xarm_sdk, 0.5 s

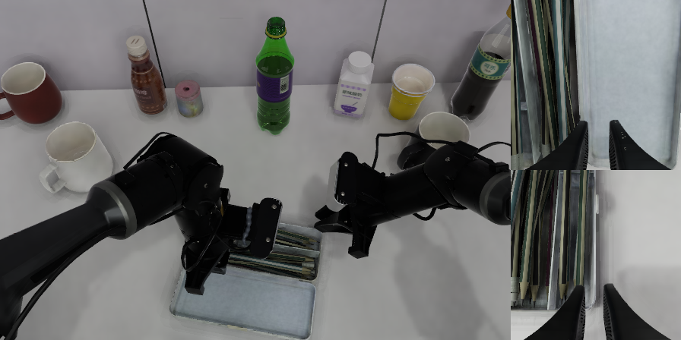R 340 -96 57, 11 65 -75, 98 -18 -1, 11. L 265 59 81, -5 -9 -99, -98 21 3, 13. Camera 5 1 713, 55 1 -84, 0 -100 -1
right.set_servo_cartesian([340.0, -96.3, 56.6, -179.0, -41.4, 78.9])
right.set_gripper_position(96)
left.set_servo_cartesian([264.6, 59.1, 81.3, 178.4, -5.9, -102.0])
left.set_gripper_position(113)

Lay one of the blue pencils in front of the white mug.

right.set_servo_cartesian([340.5, -87.9, 39.2, -179.2, -41.0, 78.4])
right.set_gripper_position(86)
left.set_servo_cartesian([296.1, 70.5, 64.2, 179.3, -3.0, -102.0])
left.set_gripper_position(107)
